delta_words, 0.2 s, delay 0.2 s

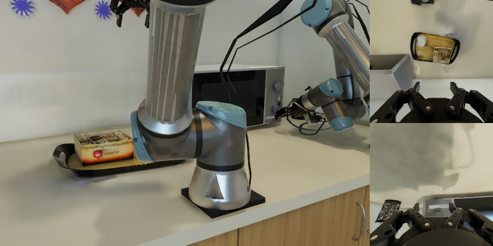R 447 315 1429, -32 53 78, -93 0 -37, 87. L -159 -59 1033, -26 87 42, -86 0 -52, 87. Camera 372, 0 23 97, 100 0 0

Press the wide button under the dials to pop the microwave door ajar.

R left 5 down 6 away 10 close 24
